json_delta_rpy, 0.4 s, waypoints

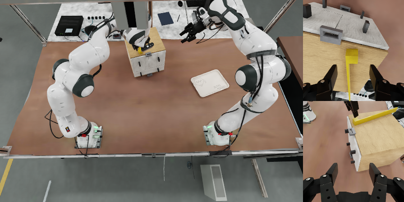R 567 -219 429, -3 74 -68, 100 5 1, 65. L 549 87 361, 31 16 -94, -51 86 -2, 61. Camera -274 -8 1192, 41 1 -91, -1 -100 -2

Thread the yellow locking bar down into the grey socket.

{"right": {"position": {"x": 0.0, "y": 0.0, "z": 0.4}}, "left": {"position": {"x": 5.8, "y": -2.7, "z": -2.5}, "rotation": {"roll": 1.0, "pitch": 1.0, "yaw": -0.5}, "grip": 0.70}}
